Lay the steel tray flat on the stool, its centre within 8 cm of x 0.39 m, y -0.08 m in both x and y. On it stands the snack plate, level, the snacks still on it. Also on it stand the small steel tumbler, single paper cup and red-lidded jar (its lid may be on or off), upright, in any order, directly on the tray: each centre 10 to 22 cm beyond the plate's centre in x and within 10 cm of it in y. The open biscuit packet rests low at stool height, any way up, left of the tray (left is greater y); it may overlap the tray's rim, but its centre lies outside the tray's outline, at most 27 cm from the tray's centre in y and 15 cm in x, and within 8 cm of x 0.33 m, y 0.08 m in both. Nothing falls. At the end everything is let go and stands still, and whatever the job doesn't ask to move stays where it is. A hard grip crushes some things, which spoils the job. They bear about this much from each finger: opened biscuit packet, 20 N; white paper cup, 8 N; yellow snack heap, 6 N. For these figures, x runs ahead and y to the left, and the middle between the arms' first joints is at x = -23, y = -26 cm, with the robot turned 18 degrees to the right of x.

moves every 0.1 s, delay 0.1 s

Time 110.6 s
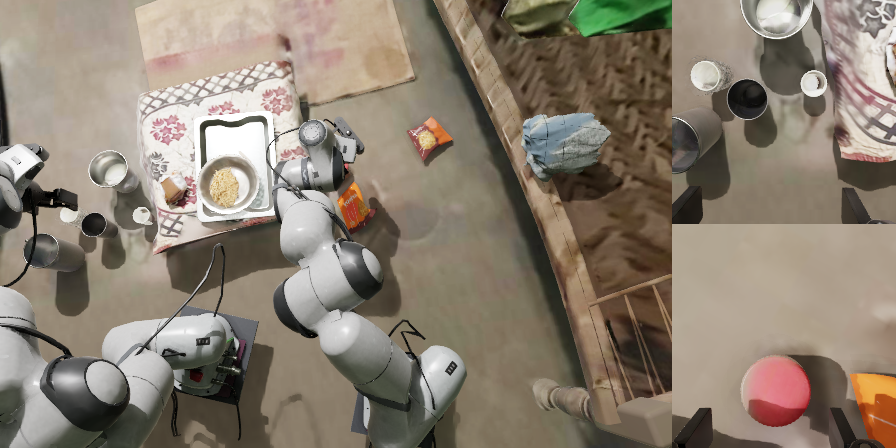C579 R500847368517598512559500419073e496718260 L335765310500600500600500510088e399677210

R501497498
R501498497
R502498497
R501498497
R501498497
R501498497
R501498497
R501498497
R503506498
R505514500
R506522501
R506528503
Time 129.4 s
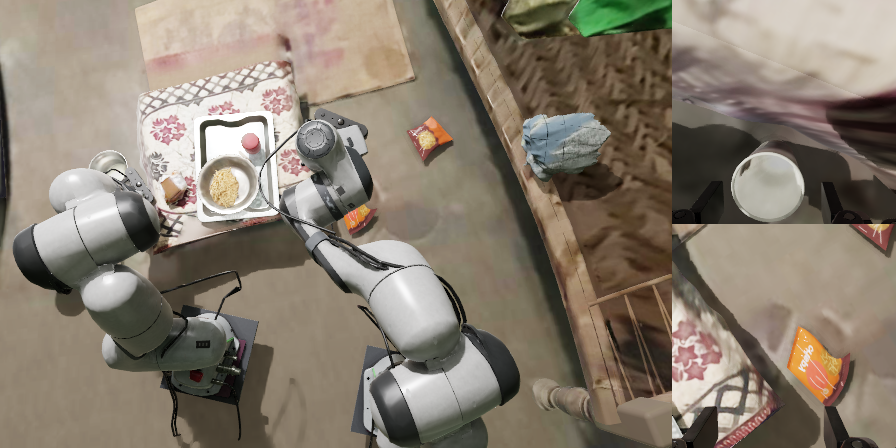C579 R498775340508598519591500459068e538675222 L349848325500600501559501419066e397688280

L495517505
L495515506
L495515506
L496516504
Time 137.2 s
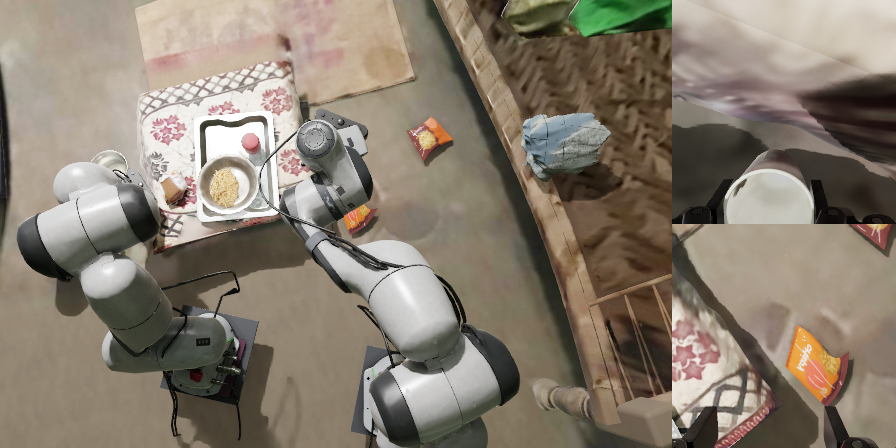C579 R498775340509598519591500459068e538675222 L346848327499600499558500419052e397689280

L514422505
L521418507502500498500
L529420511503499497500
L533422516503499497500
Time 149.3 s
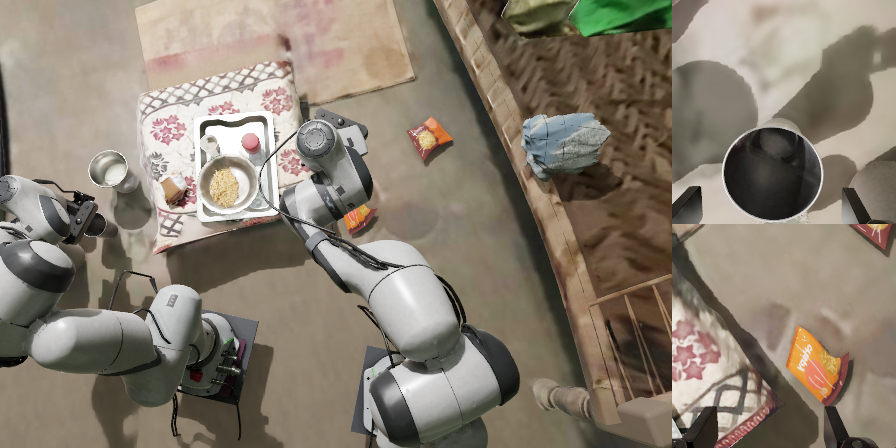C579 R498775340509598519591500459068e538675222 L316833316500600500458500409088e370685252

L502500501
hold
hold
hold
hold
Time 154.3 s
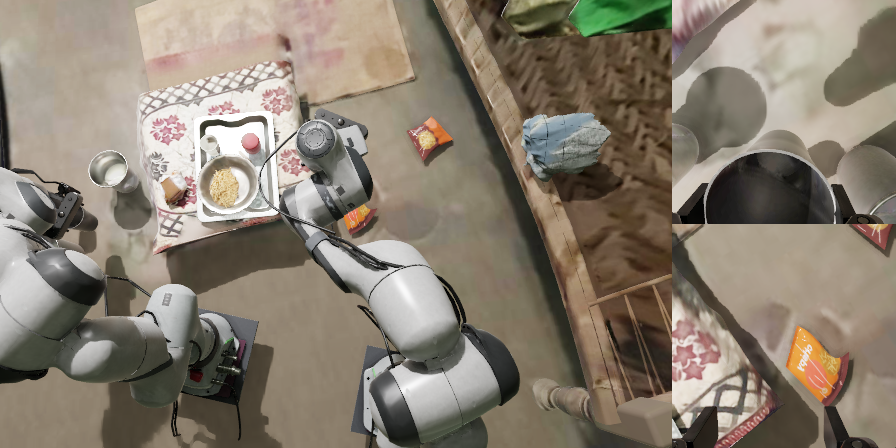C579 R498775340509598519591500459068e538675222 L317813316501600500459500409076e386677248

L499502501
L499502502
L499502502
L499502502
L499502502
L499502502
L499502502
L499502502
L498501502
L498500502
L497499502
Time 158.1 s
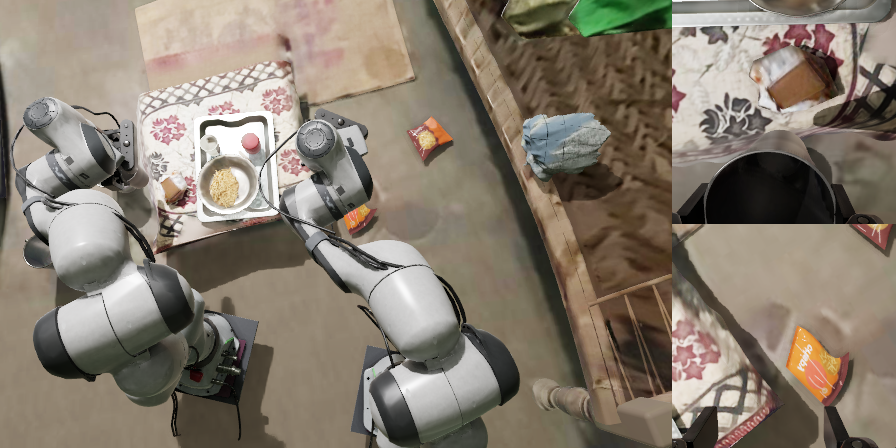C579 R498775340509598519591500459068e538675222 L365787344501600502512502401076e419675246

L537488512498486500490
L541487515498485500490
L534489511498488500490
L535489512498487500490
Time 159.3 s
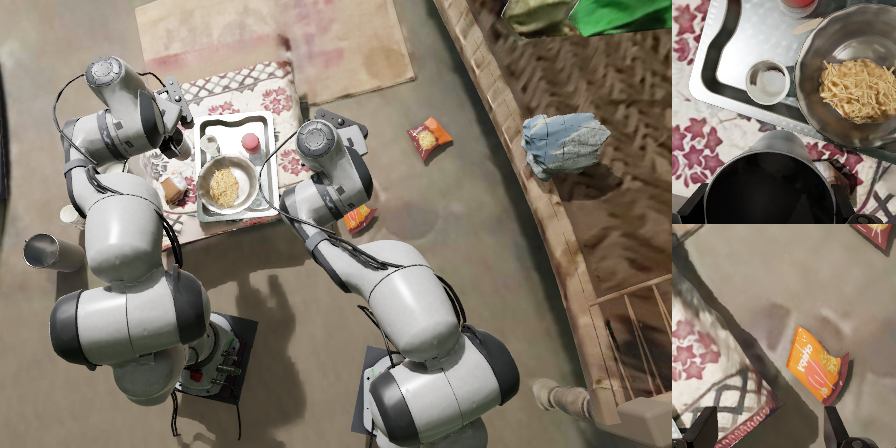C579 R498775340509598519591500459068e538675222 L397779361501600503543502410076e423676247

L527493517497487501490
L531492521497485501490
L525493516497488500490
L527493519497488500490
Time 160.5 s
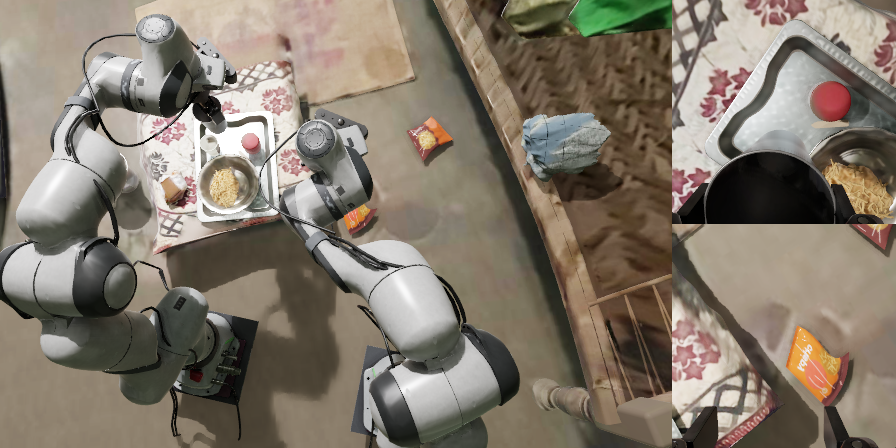C579 R498775340509598519591500459068e538675222 L419776379502600502567500426076e393680263

L508506506498495502490
L504507503498496502490
L501509501498496503490
L501509500499497503490
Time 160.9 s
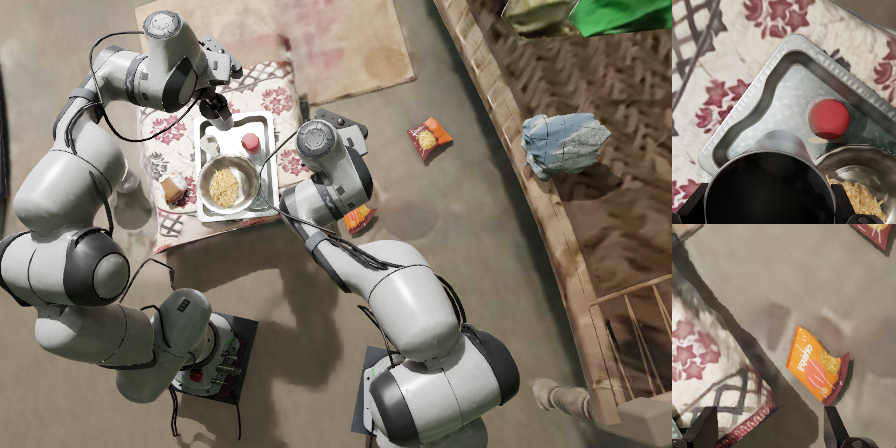C579 R498775340509598519591500459068e538675222 L421778380503600501569499428076e390682266

L502510500499497503490
L502510501499497503490
L502509501500497503490
L503507501500497503490
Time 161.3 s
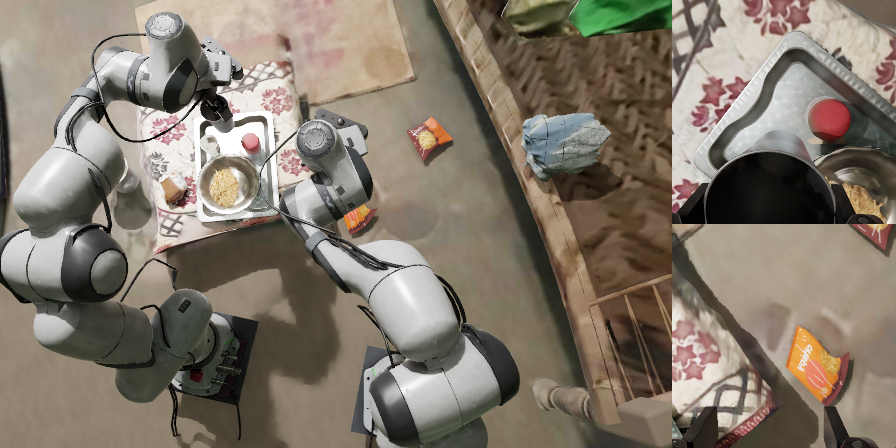C579 R498775340509598519591500459068e538675222 L421780380503600500570498429076e389683268

L502504502500498503490
L502503502501498503490
L502502502501499503490
L501501502501499503490
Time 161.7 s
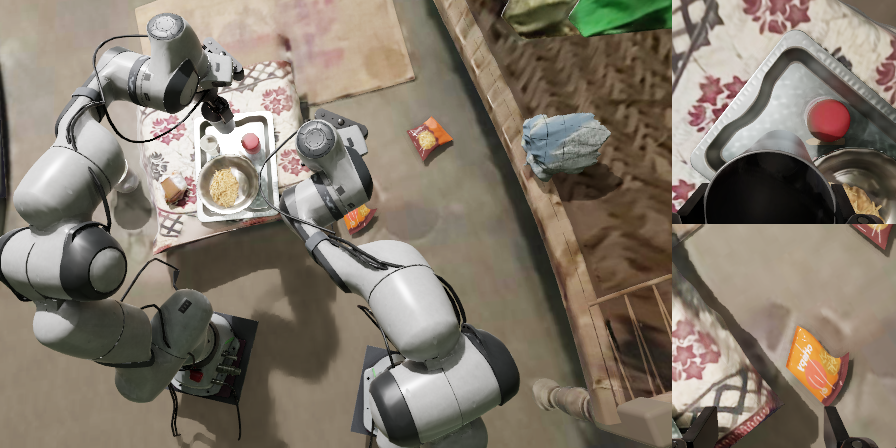C579 R498775340509598519591500459068e538675222 L422781380503600500571498430076e389683268

L502501502501499503490
hold
hold
hold
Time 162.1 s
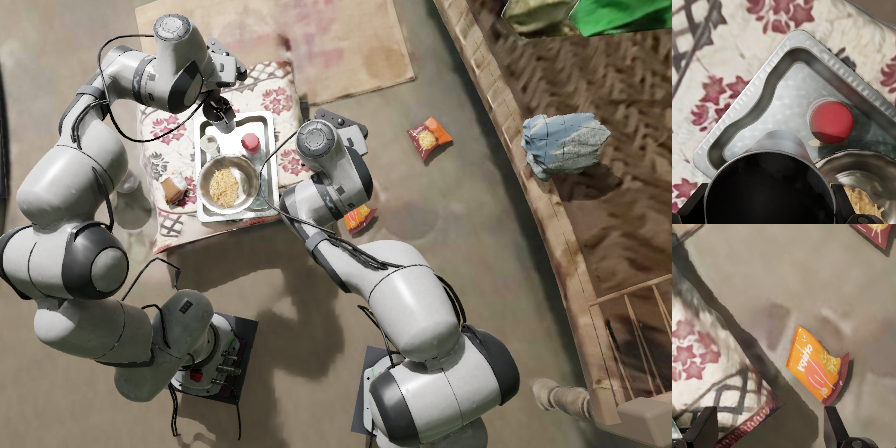C579 R498775340509598519591500459068e538675222 L422782381500600500571500430076e389683269

L498499500
L498499500
hold
hold
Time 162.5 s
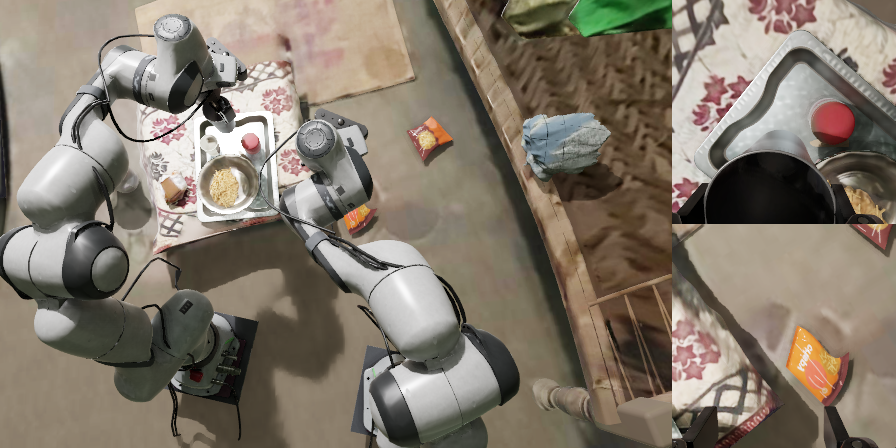C579 R498775340509598519591500459068e538675222 L422782381500600501572501430076e389684269

hold
L500505500
L500511500
L500520501
L502528500
L504534499
L505536498
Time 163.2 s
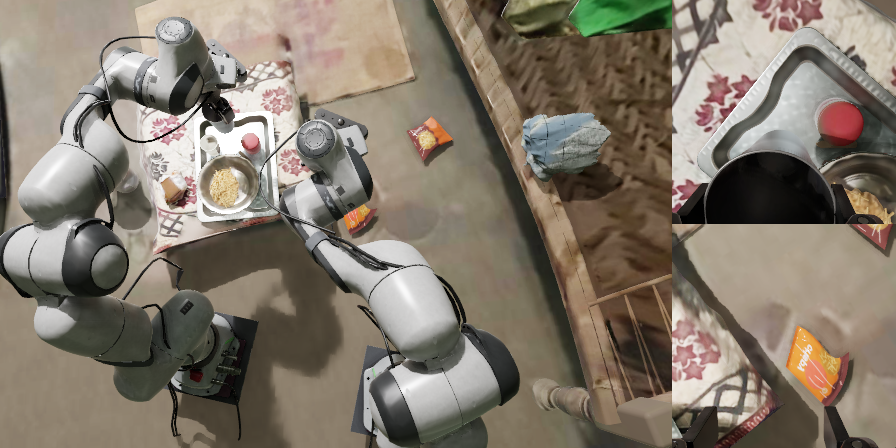C579 R498775340509598519591500459068e538675222 L421786382499600501571502430076e388685271

L504536498
L504535498
L504526498
L504523498
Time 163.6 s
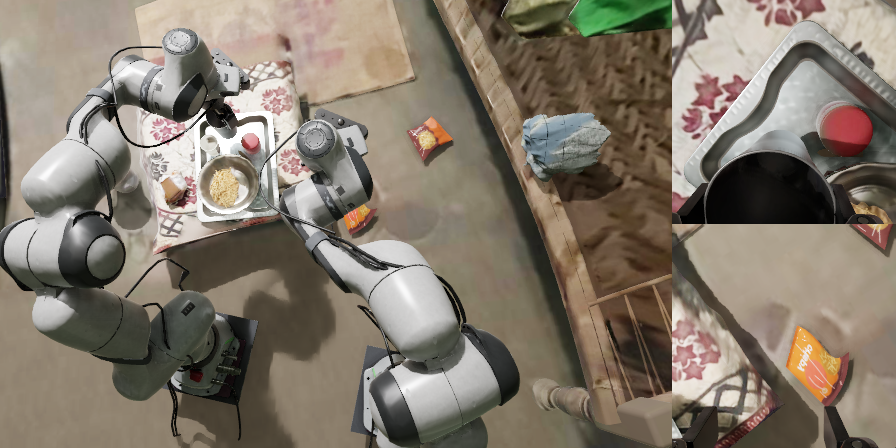C579 R498775340509598519591500459068e538675222 L421795382499600501571501430076e386687274

L504520498
L503518498
L503517498
L503516498
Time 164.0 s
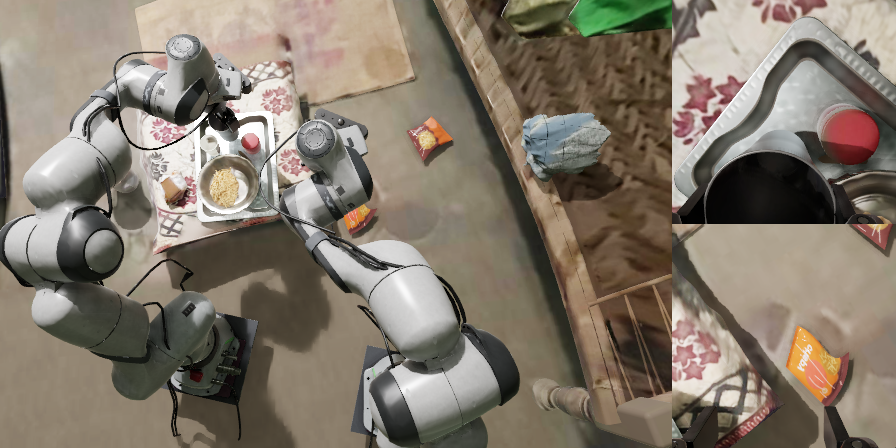C579 R498775340509598519591500459068e538675222 L421799382500600501571501430076e385689276

L503516498
L504514498
L504514497
L504514497
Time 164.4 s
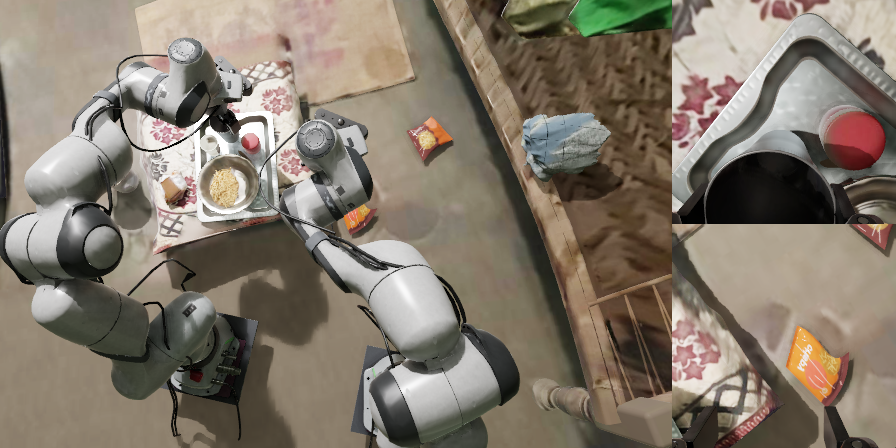C579 R498775340509598519591500459068e538675222 L421802382500600501571501430076e384690277

L503513497
L503510497
L503508497
L503506498
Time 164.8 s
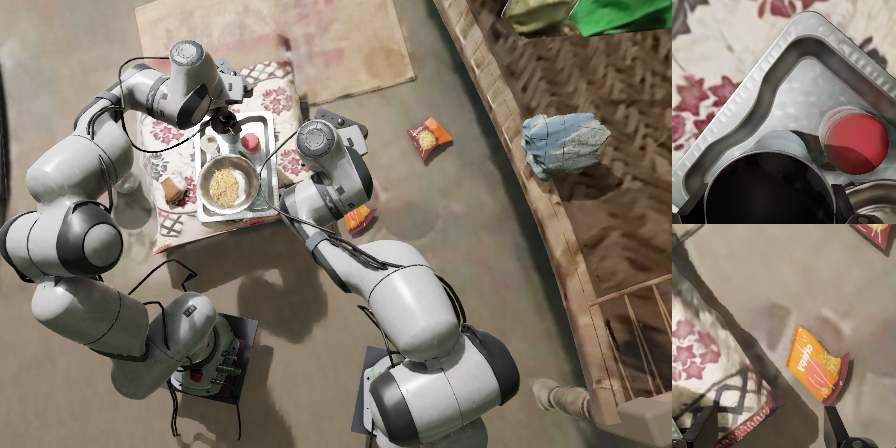C579 R498775340509598519591500459068e538675222 L421804382500600501571501430076e384690278

L503505498
L503505498
L502503498
L501502499
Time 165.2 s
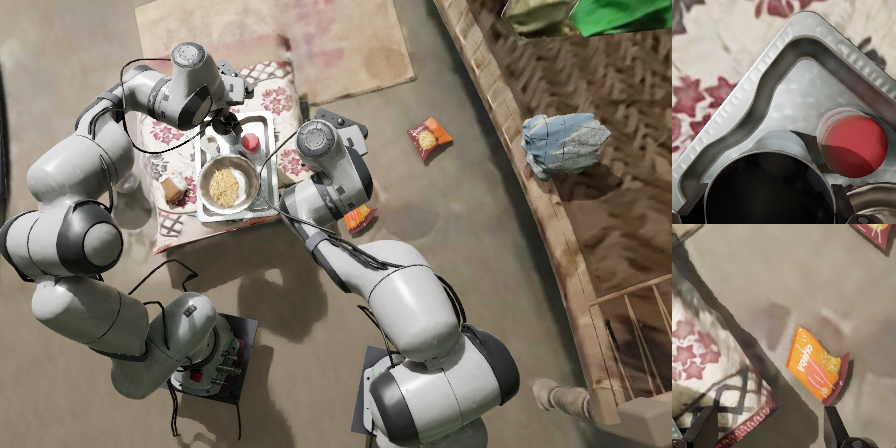C579 R498775340509598519591500459068e538675222 L422806381500600501572501430076e384691278

hold
L499500500500500500514
L499500500500500500512
L499500500500500500512
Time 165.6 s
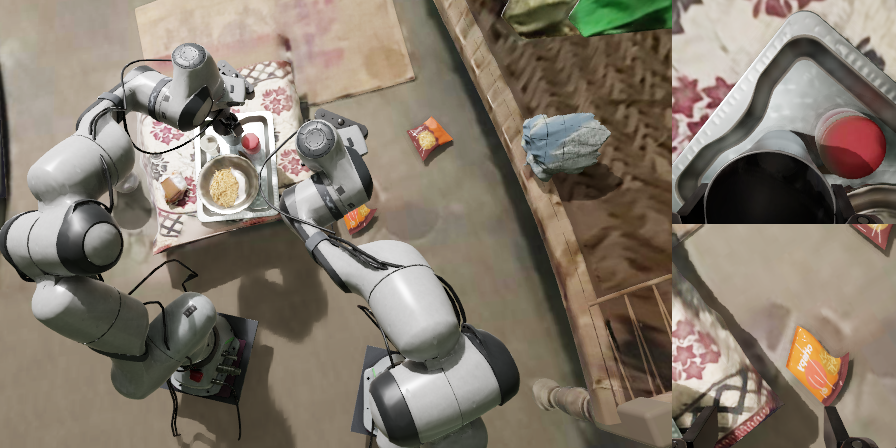C579 R498775340509598519591500459068e538675222 L422806381500600501572501430082e384691278

L500500500500500500506
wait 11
L500488499
L500477499
L499459498
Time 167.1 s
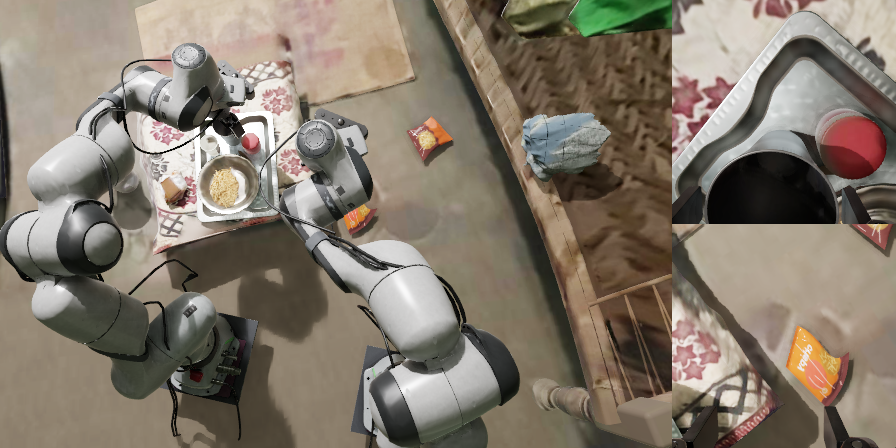C579 R498775340509598519591500459068e538675222 L423805381500600501571501430088e384690277

L497444496
L494432480
L492427465
L489429452
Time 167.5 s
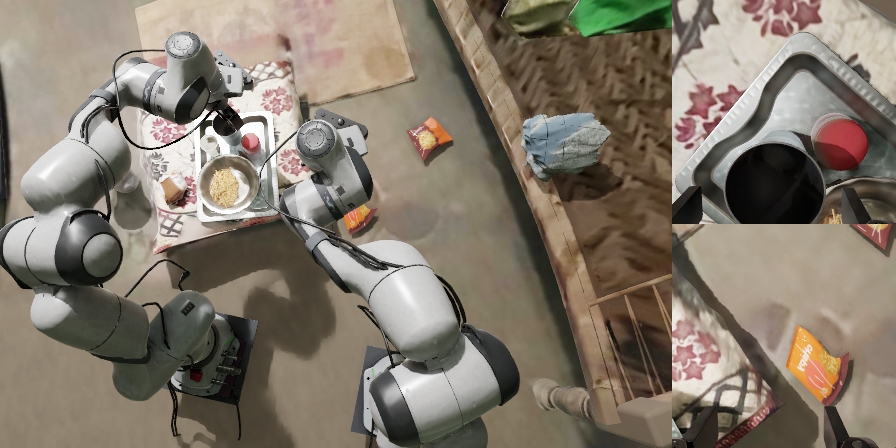C579 R498775340509598519591500459068e538675222 L424789381503600503573500431088e389685270

L487452454497502503500
L481469450496501507500e625475439
L484482456497501507500e625488449
L486475455498501507500e621499447
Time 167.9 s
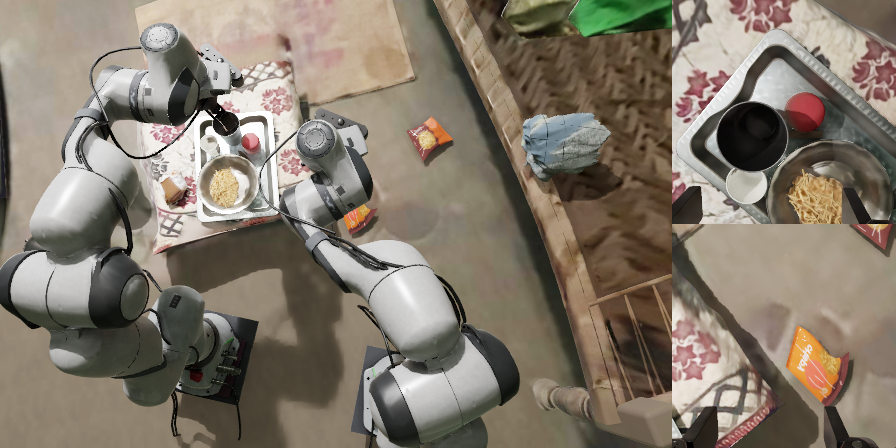C579 R498775340509598519591500459068e538675222 L424776370506600500572495431088e406677254

L485463456501502507500
L490466466502502506500
L495477477502502504500
L498491485
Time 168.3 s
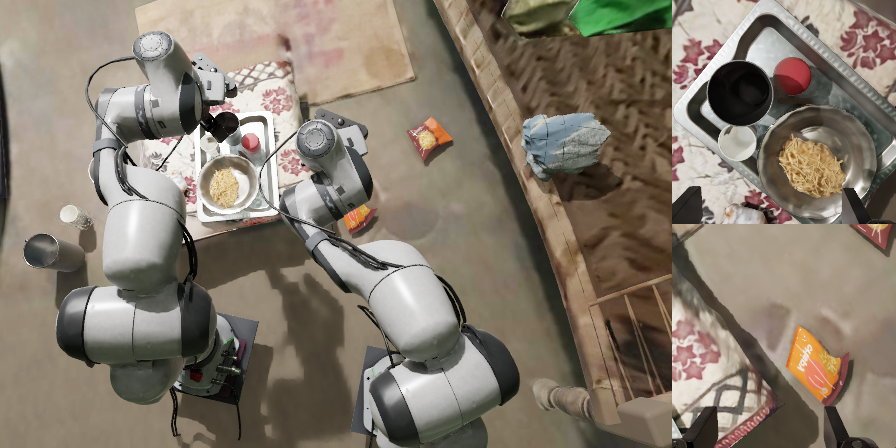C579 R498775340509598519591500459068e538675222 L420767362499600502573502432088e428676244

L500500488
L501503491498502497500
L502503492498502497500
L502501494498502497500
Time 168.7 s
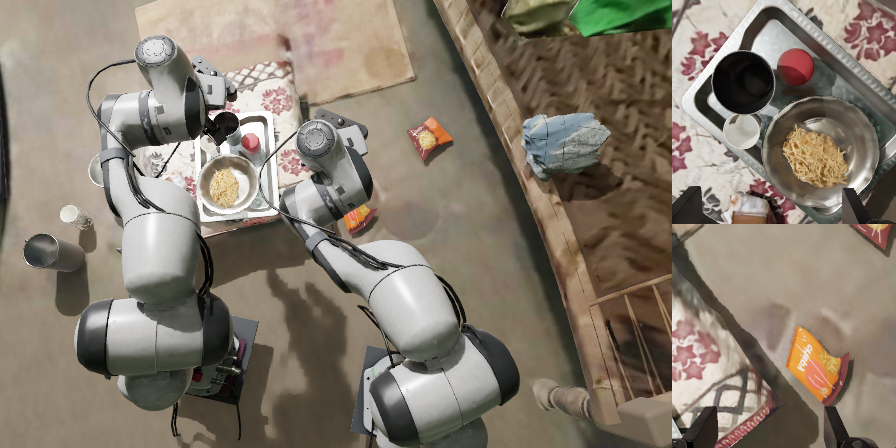C579 R498775340509598519591500459068e538675222 L420767360499600501573502431088e432677241

L502500496
L501499498
L500499500
hold
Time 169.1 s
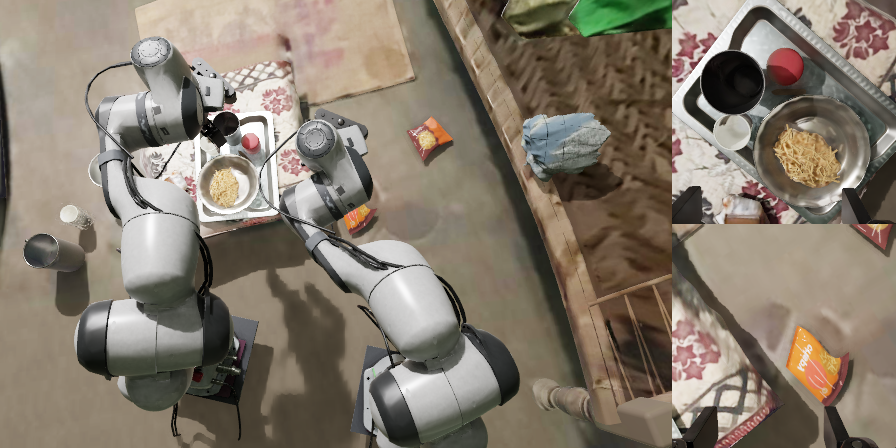C579 R498775340509598519591500459068e538675222 L420767359501600500572500430088e433677241

hold
hold
hold
hold
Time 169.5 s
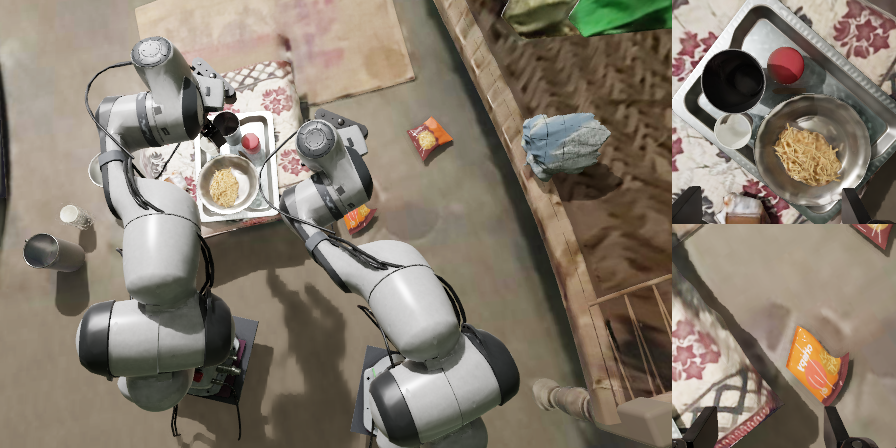C579 R498775340509598519591500459068e538675222 L420767359500600500572500430088e433677241

hold
hold
L502499501
L501499501
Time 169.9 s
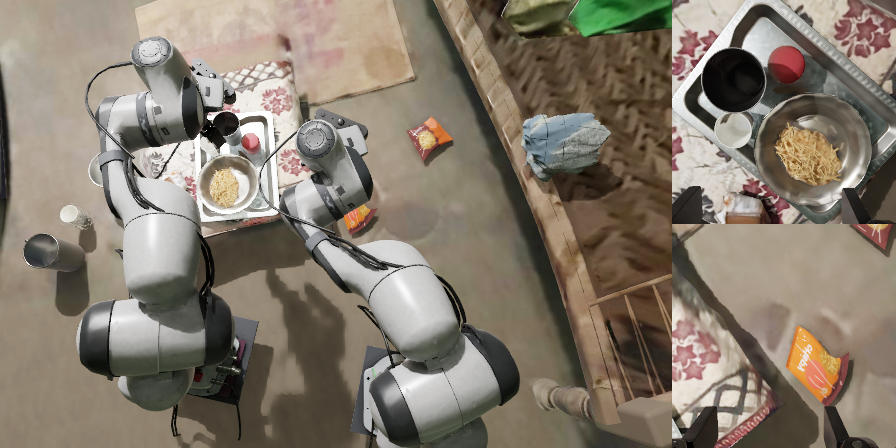C579 R498775340509598519591500459068e538675222 L420767358500600500572500430088e433677241

L501498501
L501498501
L501498501
hold
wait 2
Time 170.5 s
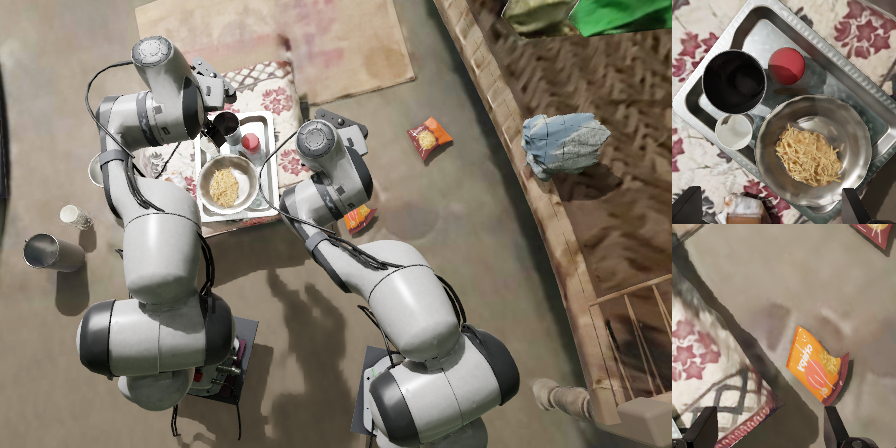C579 R498775340509598519591500459068e538675222 L420767359500600500572500430088e433677241

hold
hold
hold
hold
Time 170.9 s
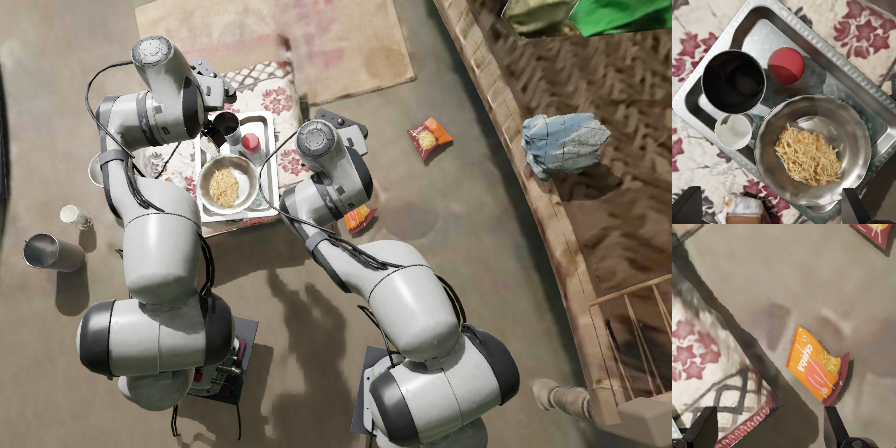C579 R498775340509598519591500459068e538675222 L420767359500600500572500430088e433677241

hold
hold
hold
hold
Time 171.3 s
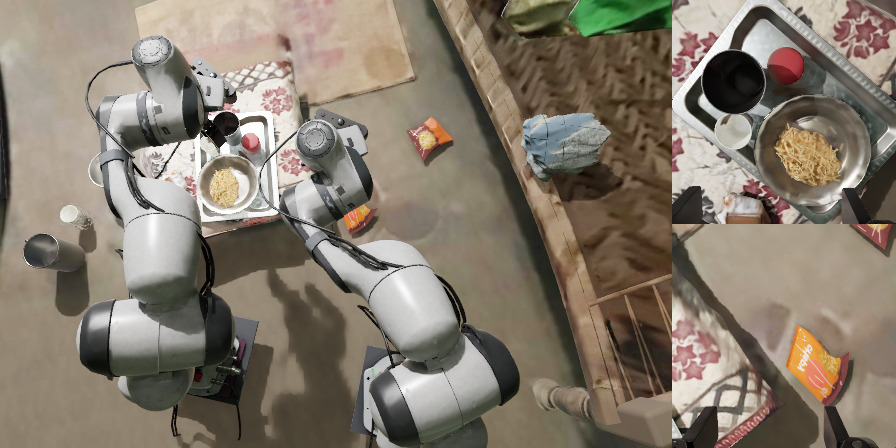C579 R498775340509598519591500459068e538675222 L420767359500600500572500430088e433677241

hold
hold
hold
hold
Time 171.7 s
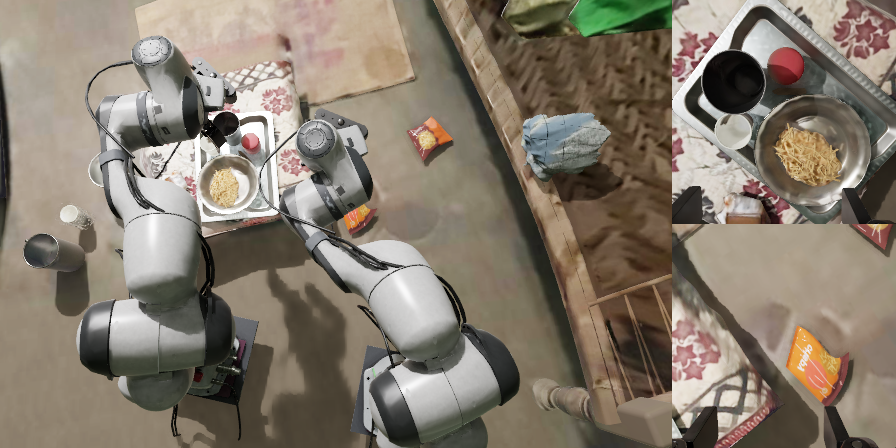C579 R498775340509598519591500459068e538675222 L420767359500600500572500430088e433677241

done
